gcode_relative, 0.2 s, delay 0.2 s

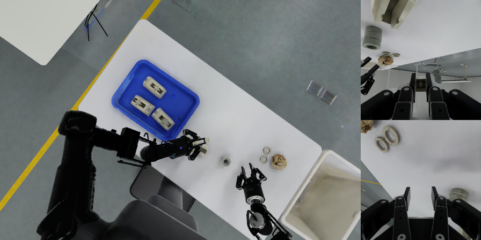R 324 -220 80, 56 30 -77, -81 35 -46, 39. L 308 33 147, 58 -58 -57, 70 71 0, 17. Camera 306 148 1003, 3 2 -100, 56 -83 0

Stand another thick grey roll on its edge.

T1 G91 G1 X-1.5 Y3.9 Z2.4 A7.4 B3.8 C-6.4 S38.5
T2 G91 G1 X0.0 Y0.0 Z0.0 A0.0 B0.0 C0.0 S10.9
